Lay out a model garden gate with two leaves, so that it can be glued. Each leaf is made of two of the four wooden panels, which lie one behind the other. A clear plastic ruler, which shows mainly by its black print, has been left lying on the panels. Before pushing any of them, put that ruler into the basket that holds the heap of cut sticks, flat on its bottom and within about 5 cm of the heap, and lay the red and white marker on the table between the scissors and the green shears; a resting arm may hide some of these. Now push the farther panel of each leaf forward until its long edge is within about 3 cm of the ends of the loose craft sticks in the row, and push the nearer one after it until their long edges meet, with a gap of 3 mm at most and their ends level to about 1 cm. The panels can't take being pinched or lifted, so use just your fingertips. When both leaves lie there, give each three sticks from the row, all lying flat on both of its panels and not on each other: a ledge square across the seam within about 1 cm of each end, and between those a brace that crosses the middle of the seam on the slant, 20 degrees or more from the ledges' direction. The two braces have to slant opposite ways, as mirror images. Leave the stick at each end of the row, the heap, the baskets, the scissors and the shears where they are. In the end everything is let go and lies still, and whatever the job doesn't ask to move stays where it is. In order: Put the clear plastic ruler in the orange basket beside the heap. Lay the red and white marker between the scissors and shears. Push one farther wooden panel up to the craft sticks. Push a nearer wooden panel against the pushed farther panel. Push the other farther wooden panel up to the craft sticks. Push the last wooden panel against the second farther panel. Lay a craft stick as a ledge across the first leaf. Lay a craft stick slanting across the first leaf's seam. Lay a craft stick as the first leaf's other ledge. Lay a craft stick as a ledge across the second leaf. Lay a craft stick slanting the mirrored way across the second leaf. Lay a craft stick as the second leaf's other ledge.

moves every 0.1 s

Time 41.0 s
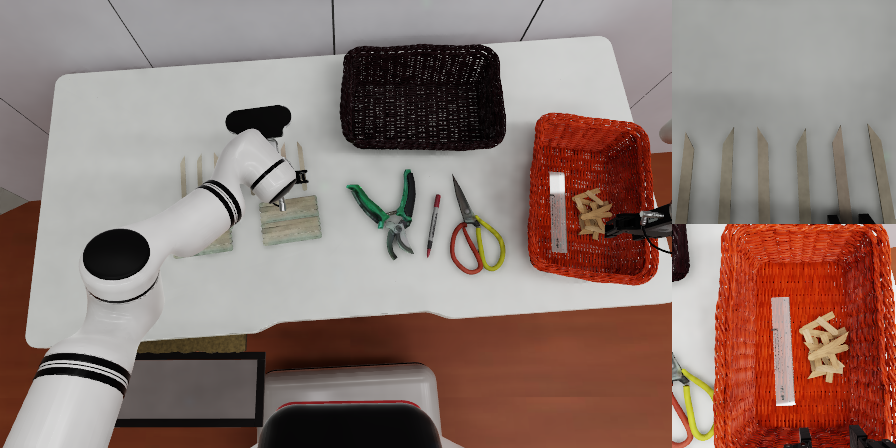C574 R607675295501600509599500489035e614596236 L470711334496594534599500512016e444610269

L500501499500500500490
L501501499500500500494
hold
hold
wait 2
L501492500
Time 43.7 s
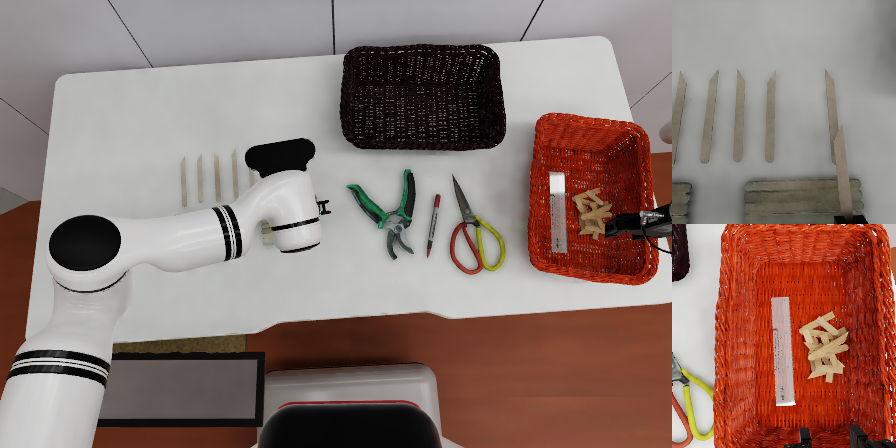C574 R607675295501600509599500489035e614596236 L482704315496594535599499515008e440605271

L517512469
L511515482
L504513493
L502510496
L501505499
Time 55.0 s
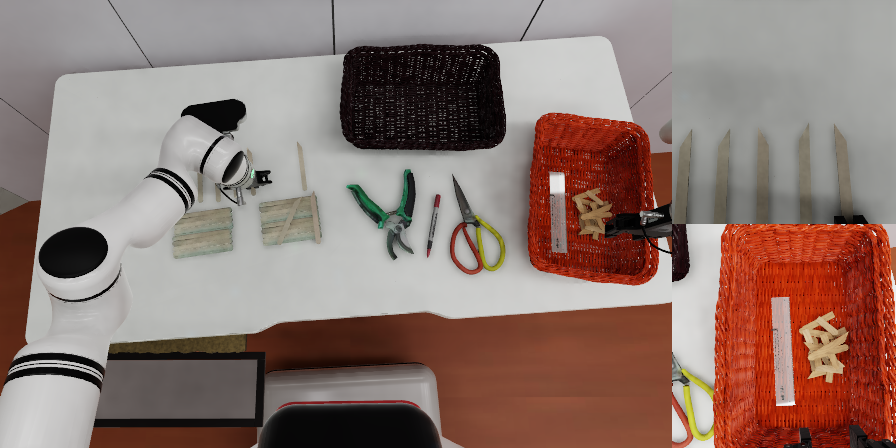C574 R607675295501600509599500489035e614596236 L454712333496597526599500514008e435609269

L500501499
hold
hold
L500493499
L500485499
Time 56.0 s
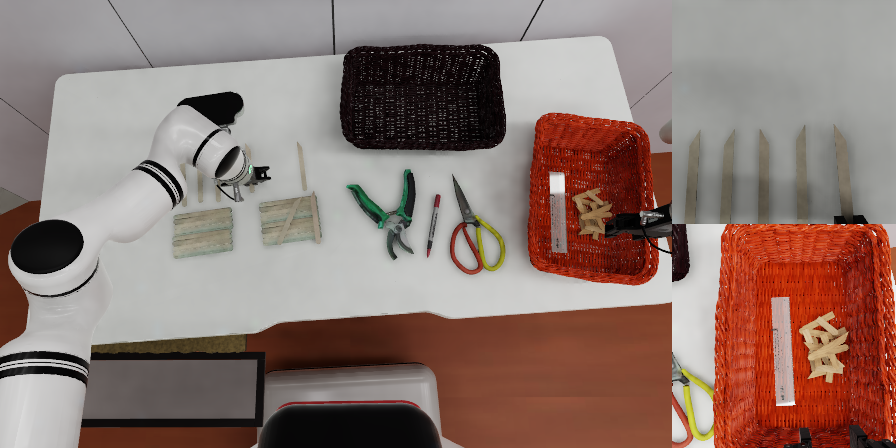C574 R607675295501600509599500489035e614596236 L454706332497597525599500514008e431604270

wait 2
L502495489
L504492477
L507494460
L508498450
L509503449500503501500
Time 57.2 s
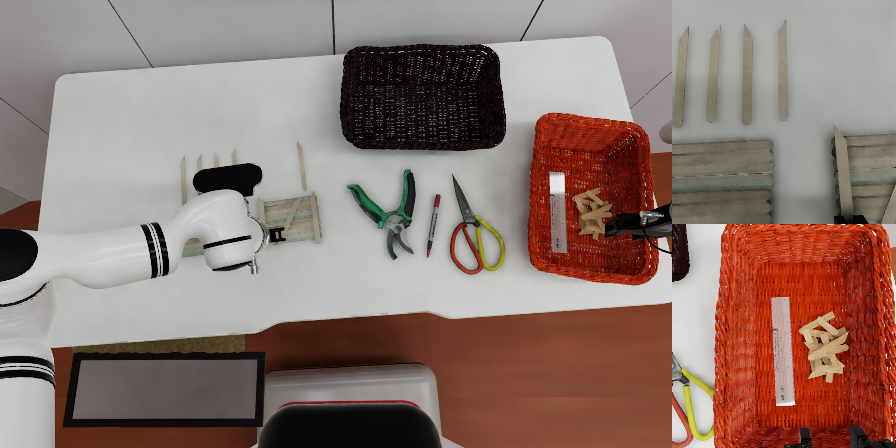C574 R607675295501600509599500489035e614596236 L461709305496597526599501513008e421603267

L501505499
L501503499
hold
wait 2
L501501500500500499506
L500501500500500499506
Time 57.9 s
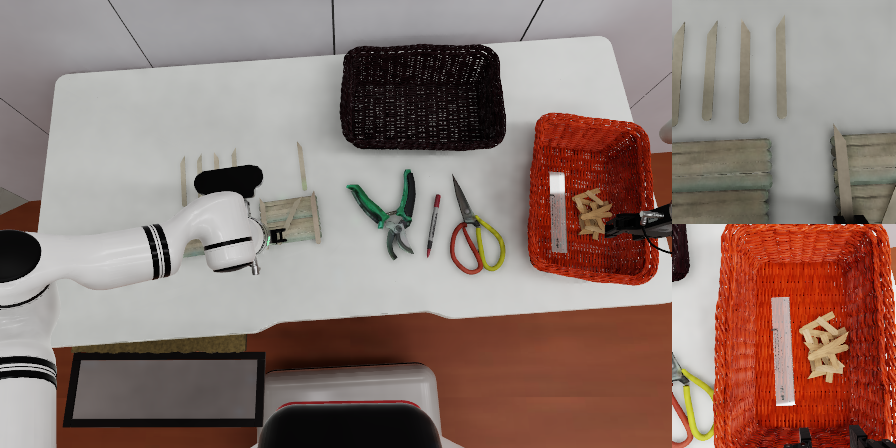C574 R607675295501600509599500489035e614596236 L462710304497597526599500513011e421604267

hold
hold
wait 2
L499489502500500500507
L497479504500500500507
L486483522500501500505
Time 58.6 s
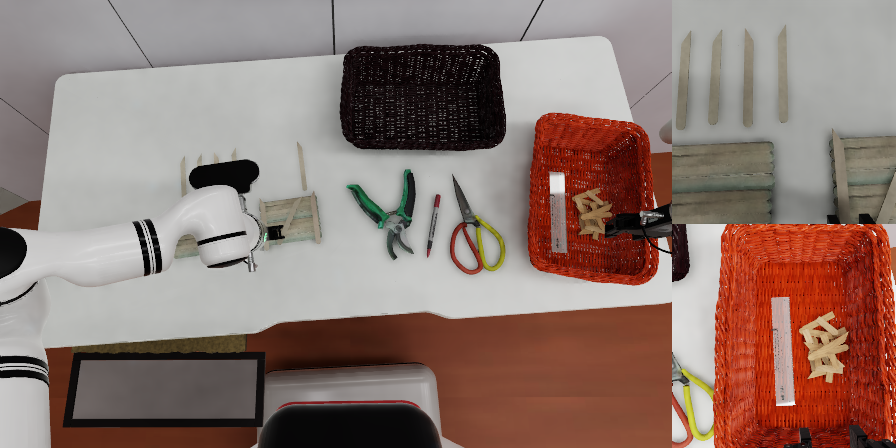C574 R607675295501600509599500489035e614596236 L461706305497597525599499513019e419602267

L475494536
L469499544500498500500
L471500542
L478500532499498499500
L486501520
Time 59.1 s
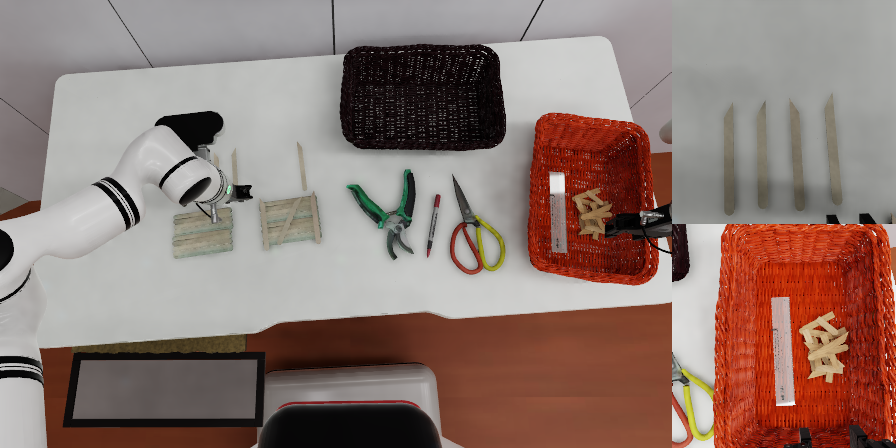C574 R607675295501600509599500489035e614596236 L446705324497597524599500510019e418600267

L497502508
L501501503
L504500500
L502499501
L502500500
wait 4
L501505510
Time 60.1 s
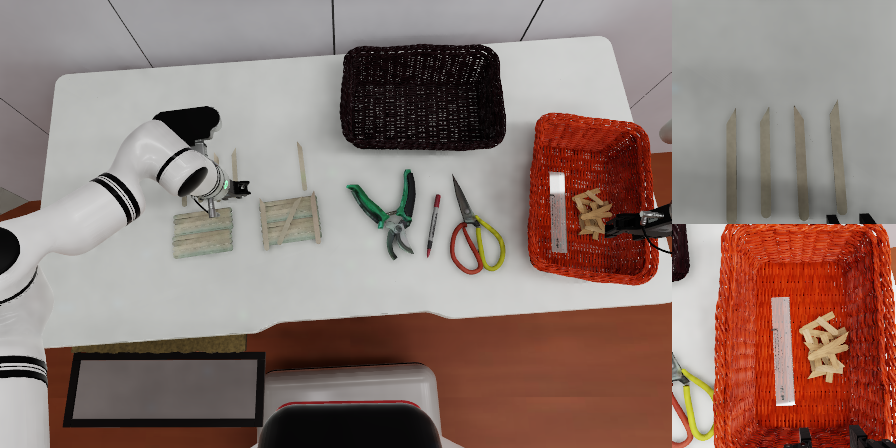C574 R607675295501600509599500489035e614596236 L446706326498597524599500511019e420602267

L500511519
L501514517
L502514509
L503510503
L501506500
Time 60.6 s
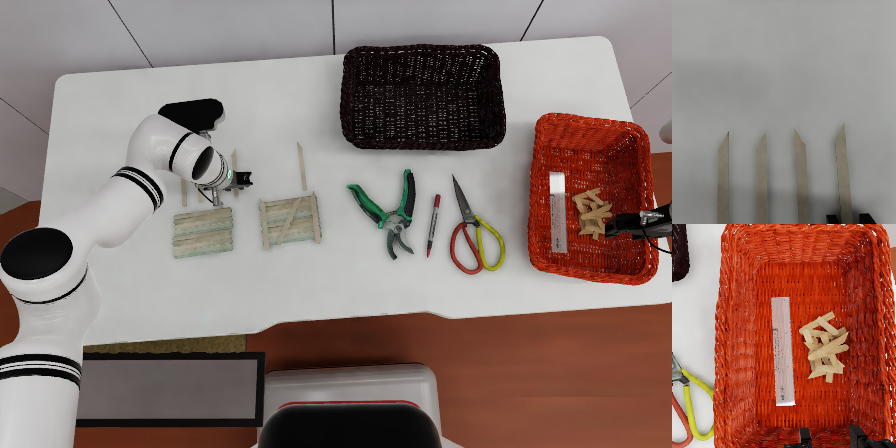C574 R607675295501600509599500489035e614596236 L446711332498597524599500511019e428607268

L501504500
L500504500
L500502499
L500502499
L500502499
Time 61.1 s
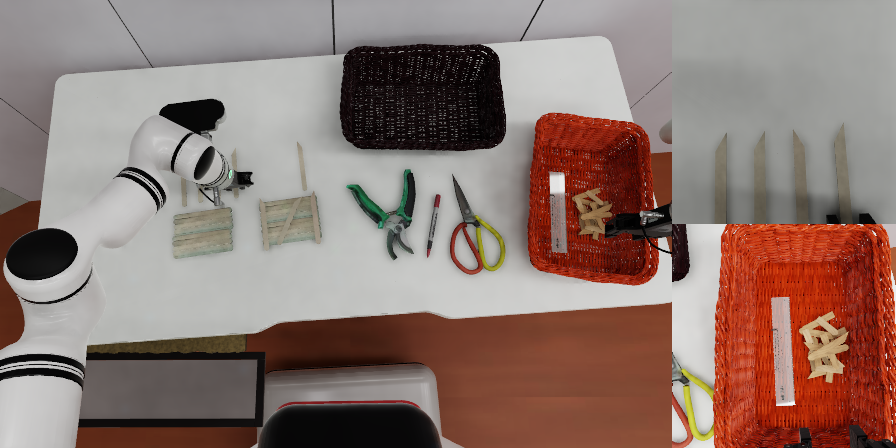C574 R607675295501600509599500489035e614596236 L446711332498597524599500511019e429607268

L500502499
L500502498
L500502498
L500502498
L500502498
L500502498
L500502498
L500502498
L500502498
L500502498
L500502498499500500493
L500503498499500500493
L501503498500500500490
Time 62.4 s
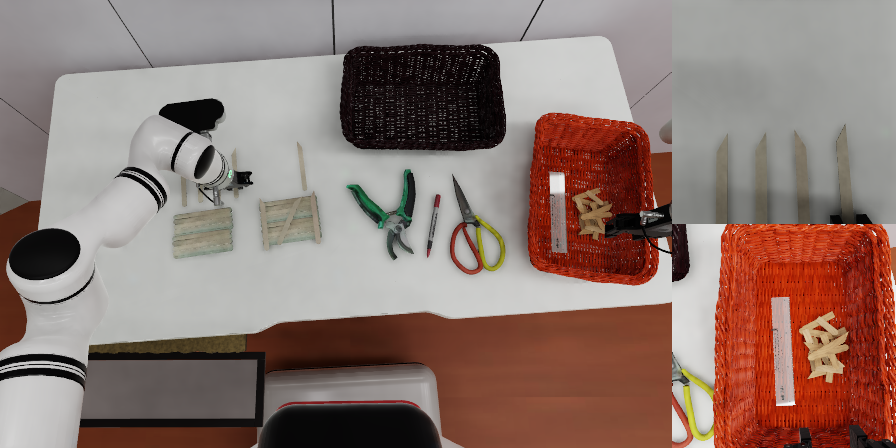C574 R607675295501600509599500489035e614596236 L445712332497597524599500512012e429608268

L501502498500500500493
L500501498
hold
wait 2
L499493499
L499485499
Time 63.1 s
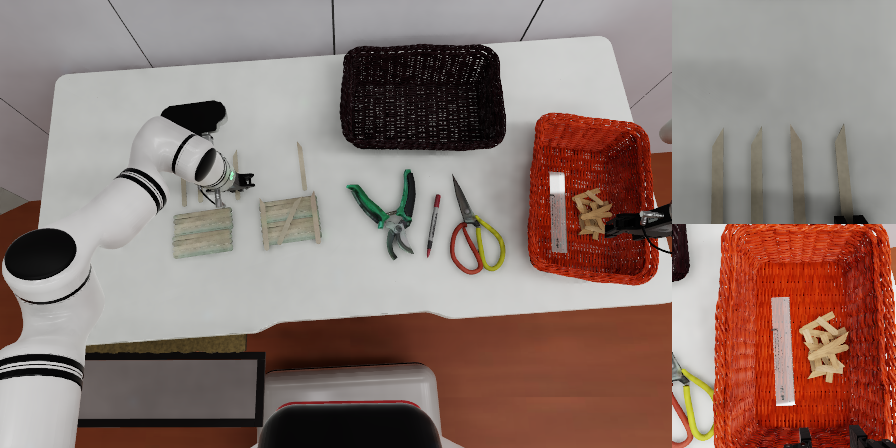C574 R607675295501600509599500489035e614596236 L446711331498597523599499512008e428607268

L498482503
L497484505
L498490504
L499495503
L499497503
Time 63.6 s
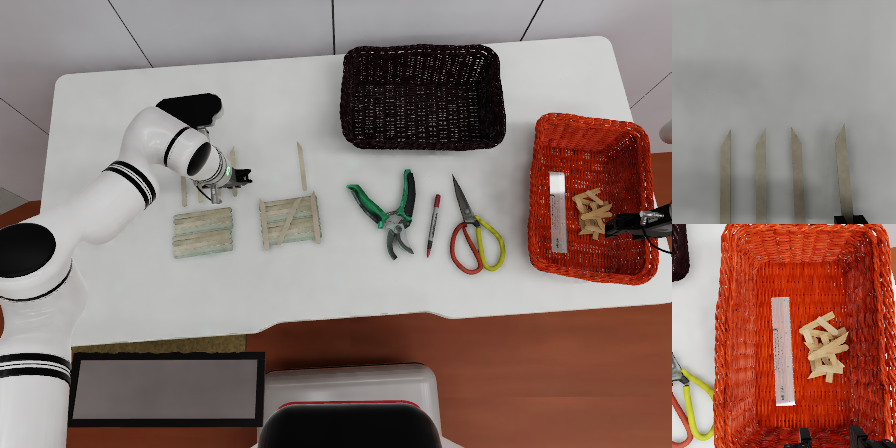C574 R607675295501600509599500489035e614596236 L446707331498597523599499512008e426604269

L499498503
L499498503
L499498503
L499498502
hold
hold
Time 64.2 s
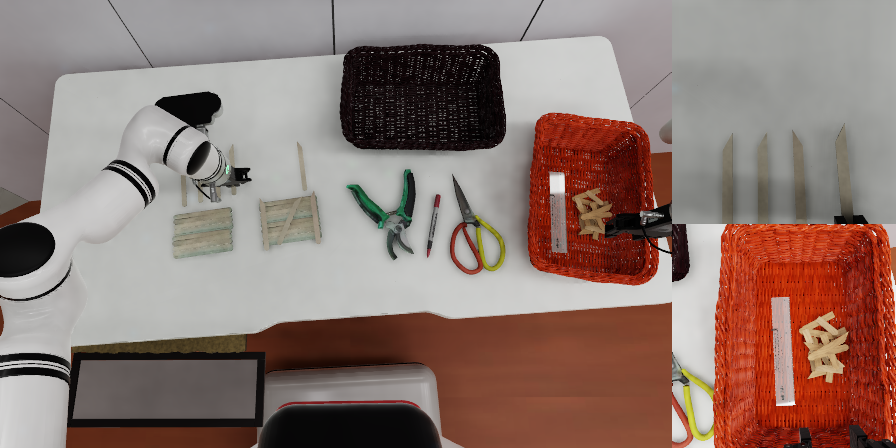C574 R607675295501600509599500489035e614596236 L446706332497597524599500512008e426604269

hold
hold
L499496488
L498492476
L493495458
L490498448500500501500
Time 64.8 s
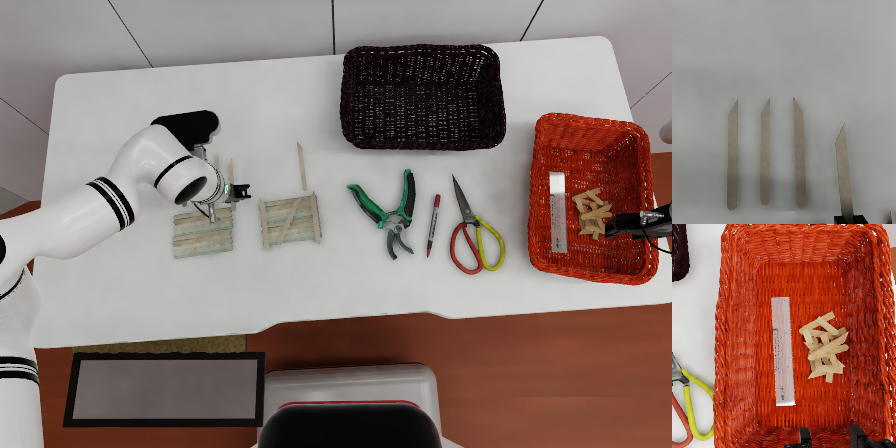C574 R607675295501600509599500489035e614596236 L446704320497597524599499513008e416600266

L491504446499500501500
L492506452
L494511467
L496515481
L498513493
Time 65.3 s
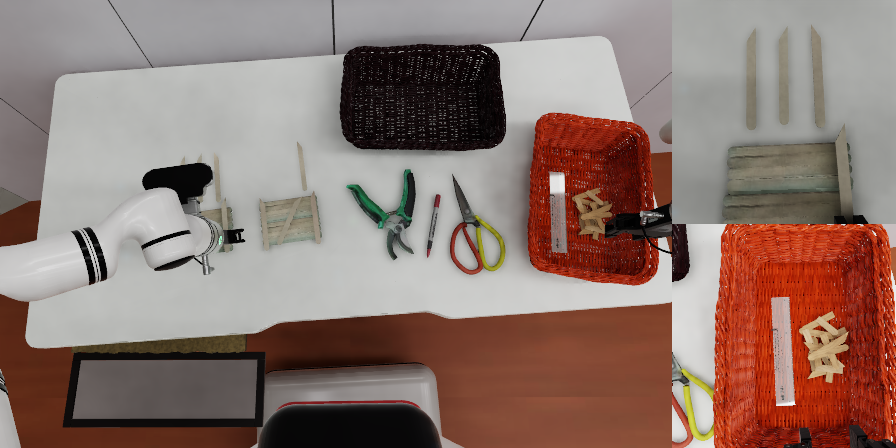C574 R607675295501600509599500489035e614596236 L444708303496597524599501513008e407599262

L502510495
L501505498
L500503499
L500502499
hold
L500501498
L500501498
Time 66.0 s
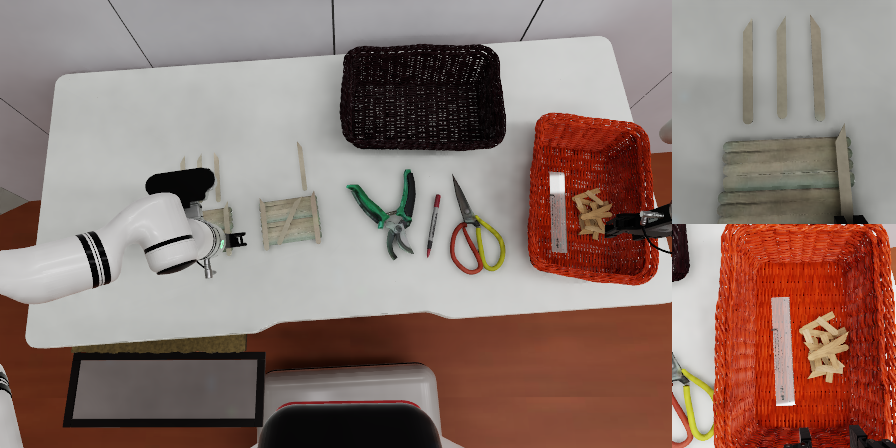C574 R607675295501600509599500489035e614596236 L444710303496597524599500513008e408601261

hold
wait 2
L500500500500499500506
L500500500500499500506
L500500500500500500505
hold
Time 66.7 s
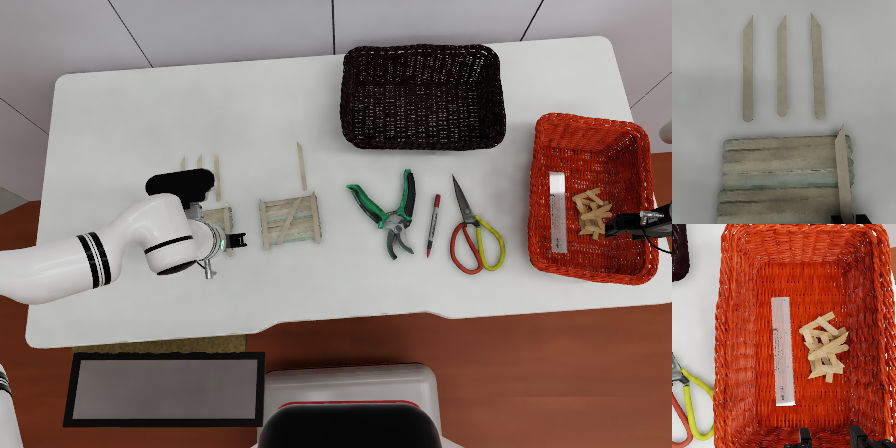C574 R607675295501600509599500489035e614596236 L444710302497597524599500513013e408600261

hold
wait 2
L500490502500500500507
L499481504500500500507
L494484522500500500505
L489492536499501500500
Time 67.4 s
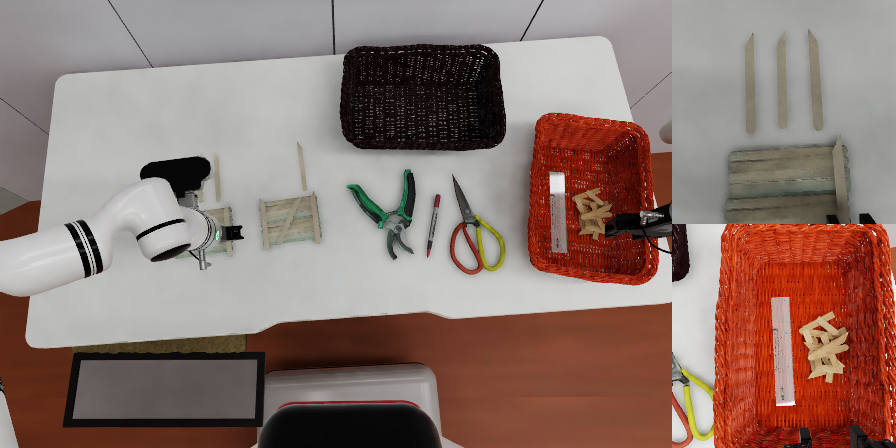C574 R607675295501600509599500489035e614596236 L442705307497597522599501512019e408598262

L487497545
L491500543499499499500
L494501532
L497501522499499499500
L500501509
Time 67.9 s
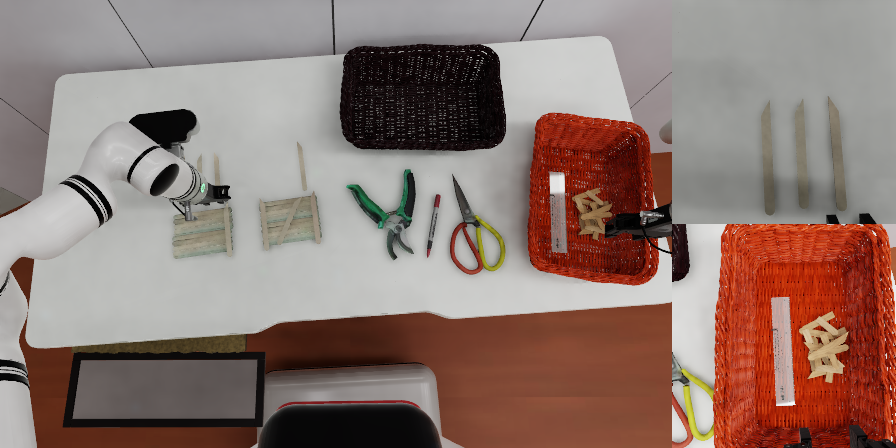C574 R607675295501600509599500489035e614596236 L437705323497598521599500511019e414600265

L501500503
L502500499
hold
hold
L501505510
L500510519
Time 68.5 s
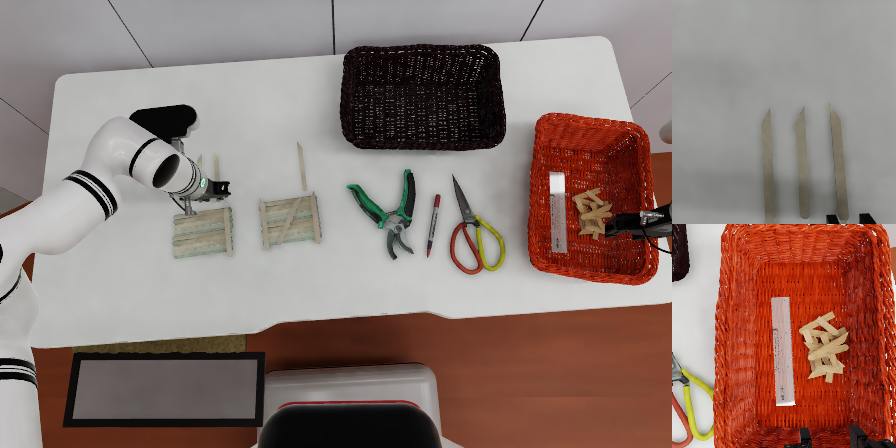C574 R607675295501600509599500489035e614596236 L436706326497598521599500511019e417601266

L501513517
L503514510
L503510504
L502506501
L502503501
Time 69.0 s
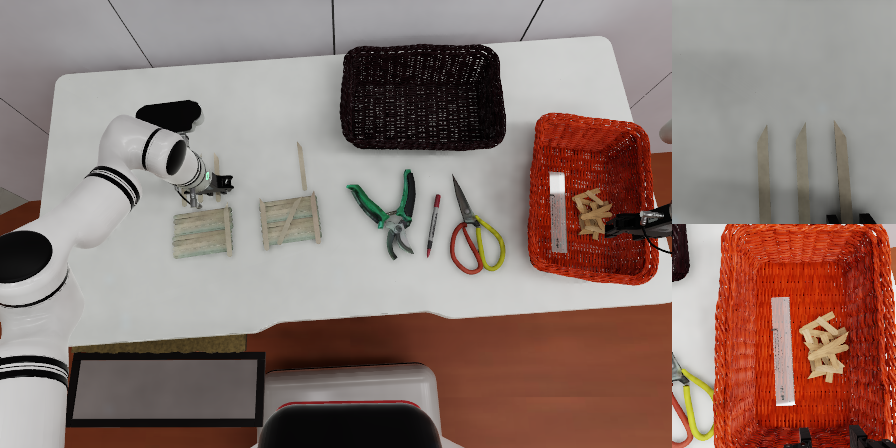C574 R607675295501600509599500489035e614596236 L437711329497598520599500511019e424606267

L500503501
L501503501500499499492
L501503501500499499492
L500503500500500500490
L501502500500501500494
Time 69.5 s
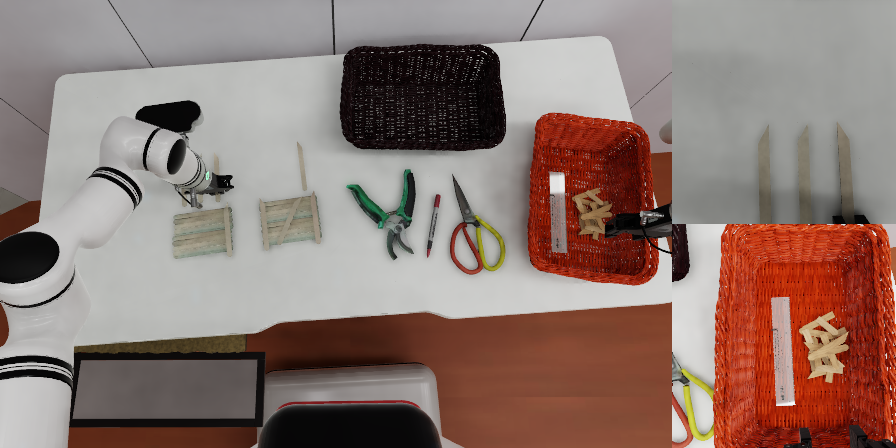C574 R607675295501600509599500489035e614596236 L437712330498598520599500512009e425607267

hold
hold
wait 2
L501493500
L501485500
L498483501
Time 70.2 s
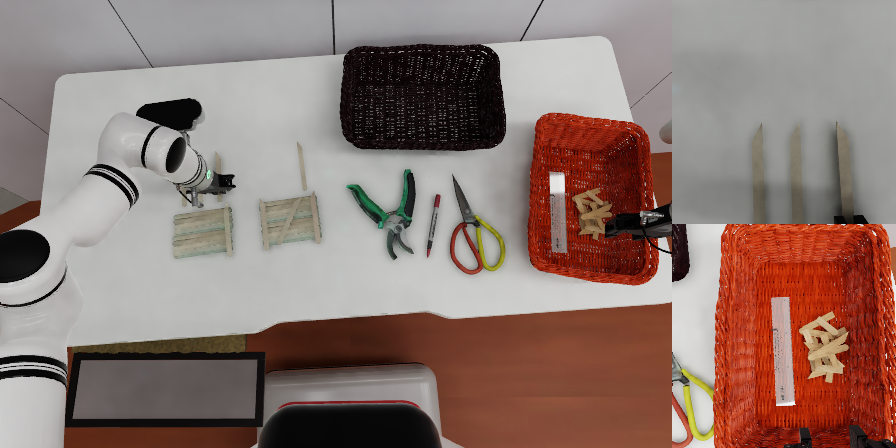C574 R607675295501600509599500489035e614596236 L438709329499598520599499512008e424605268

L496485502
L497491501
L497496501
L497499501
L498500500
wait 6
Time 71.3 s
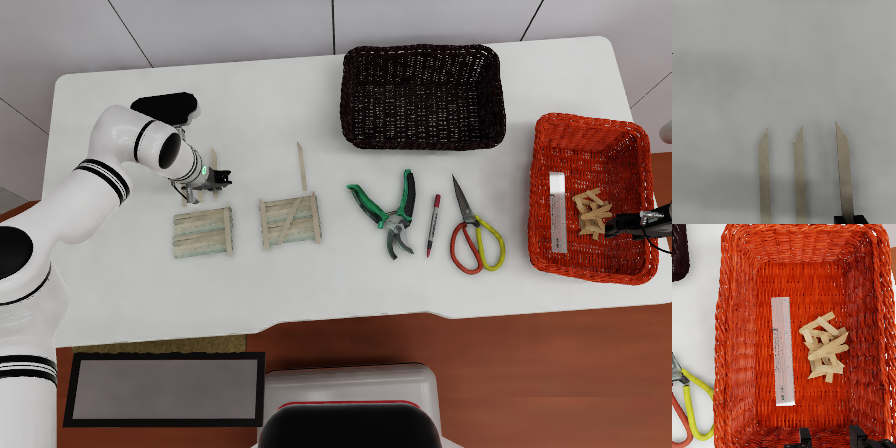C574 R607675295501600509599500489035e614596236 L437706330498598521599500512008e421602267

L499496488
L498492475
L495493469500491500500
L493496470500480501500
L495499468500477501500
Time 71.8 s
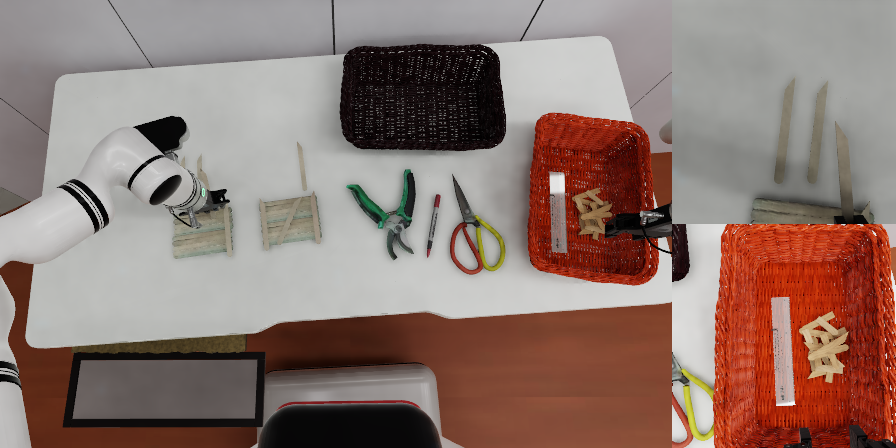C574 R607675295501600509599500489035e614596236 L437704318495598520596500528008e412598265

L497501467500477500500
L496503468500479500500
L496505471500480501500
L497510479500489501500
L499515485
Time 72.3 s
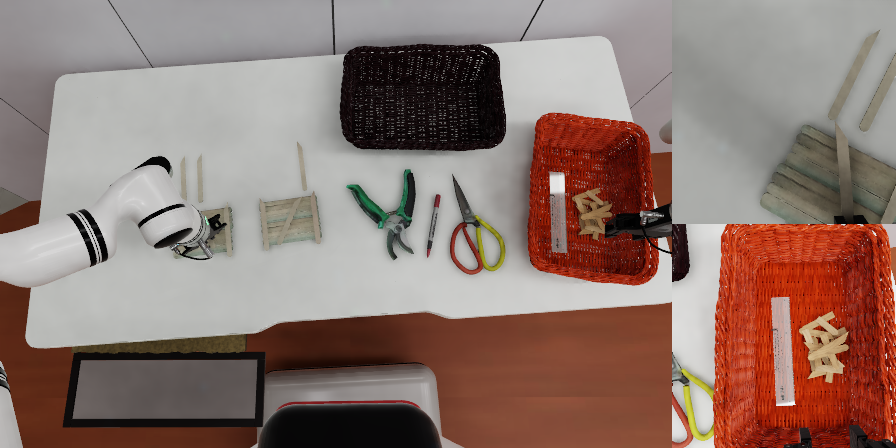C574 R607675295501600509599500489035e614596236 L435707303487598517580500561008e409598263

L501513492
L503510496
L503505500
L501502500
L501501500
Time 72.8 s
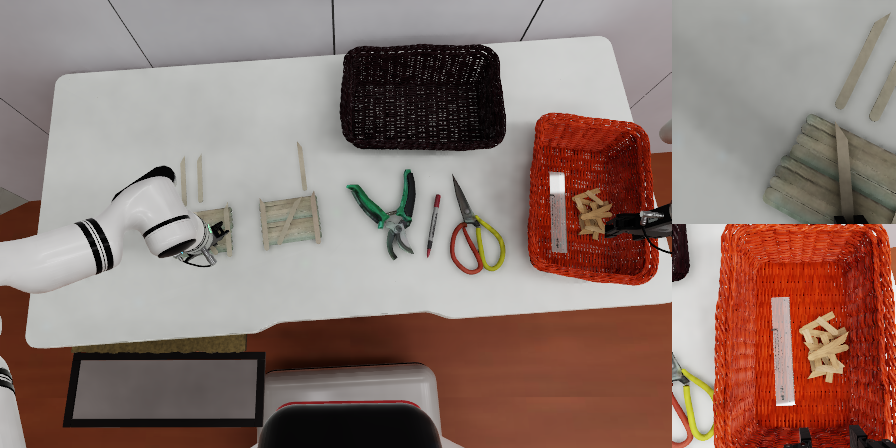C574 R607675295501600509599500489035e614596236 L435710302487598517580500560008e409600263

hold
L501500500500500500505
L501500500500501499505
hold
hold
hold
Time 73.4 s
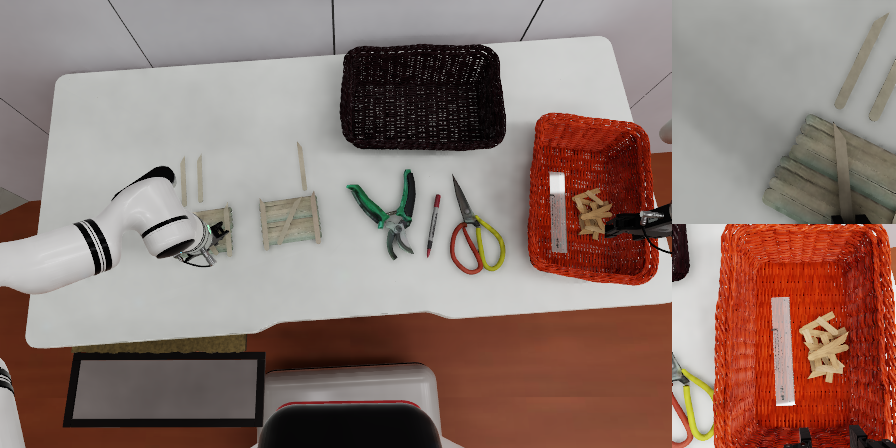C574 R607675295501600509599500489035e614596236 L435710302488598517580500560012e409600262

hold
L500490502500500500508
L500481504500500500508
L496484515500509501506
L492492524500518501500
L489497533501520500500
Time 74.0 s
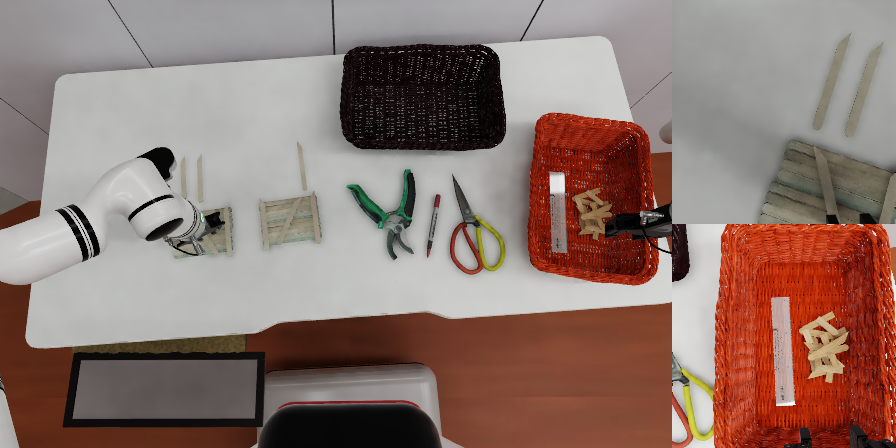C574 R607675295501600509599500489035e614596236 L434705308490598518590501544020e408597263

L489499536501521499500
L490500534501519499500
L491502530500518499500
L494502521500513500500
L496502514500507500500
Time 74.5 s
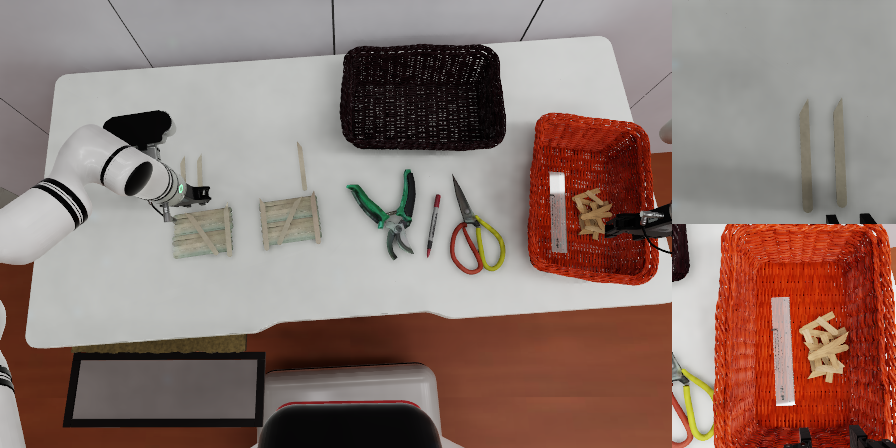C574 R607675295501600509599500489035e614596236 L428705322497598521599500514020e410599263

L500501506500504499500
L500500502
hold
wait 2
L500506509
L499511517
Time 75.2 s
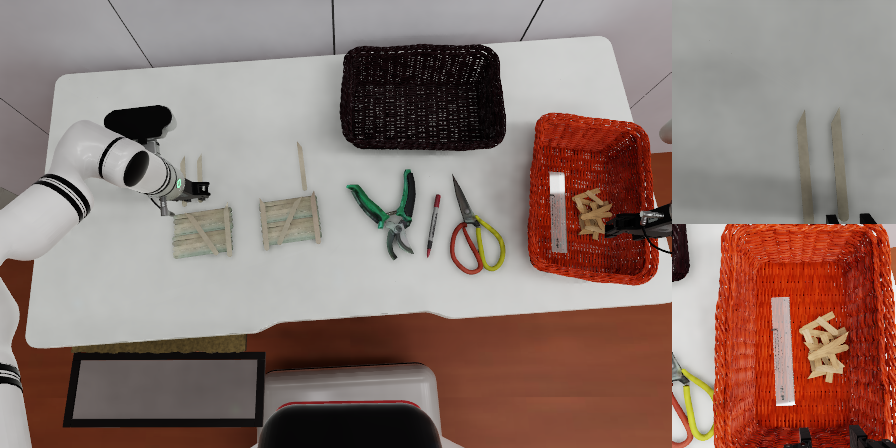C574 R607675295501600509599500489035e614596236 L428706326498598521599500510020e412601264

L501514514
L504514507
L503510502
L503505501
L502503501
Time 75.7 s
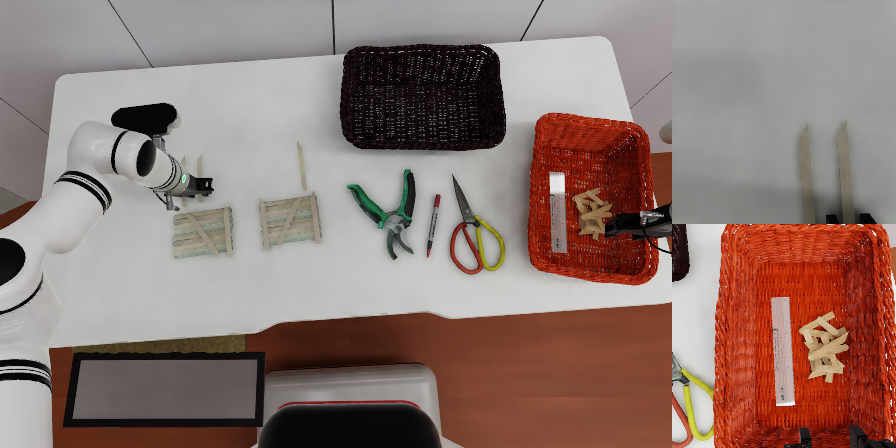C574 R607675295501600509599500489035e614596236 L428711328498598520599500511020e418606266

L501503501
L501504500500500501492
L501503500500500501492
L502503500500500500489
L500502499499500500494
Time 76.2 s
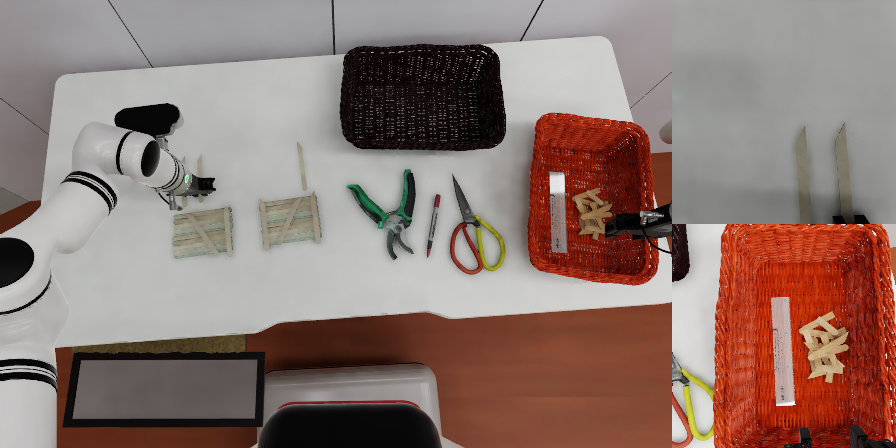C574 R607675295501600509599500489035e614596236 L428712329498598521599500511009e420606266

hold
hold
hold
hold
L500493499
L500485499
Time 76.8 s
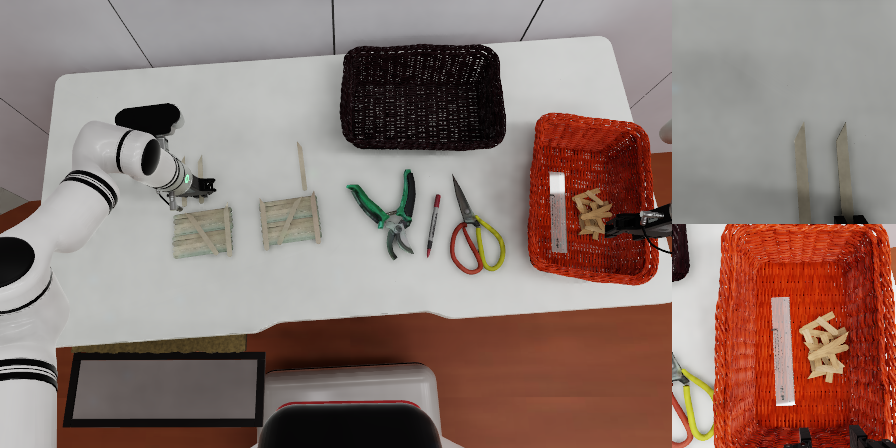C574 R607675295501600509599500489035e614596236 L429711328498598520599500511008e420606266

L498482502
L497484504
L498491502
L499496502
L499498501
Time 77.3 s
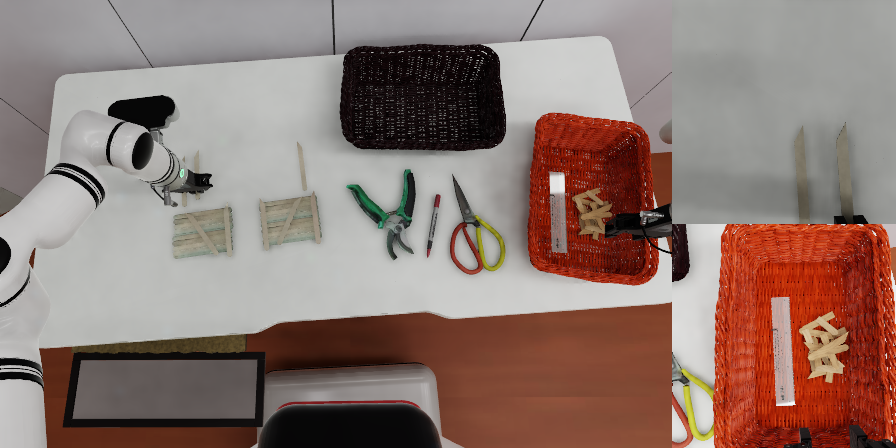C574 R607675295501600509599500489035e614596236 L428706328498598520599500511008e417603266

hold
hold
L499499501
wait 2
L496495489
L492492476
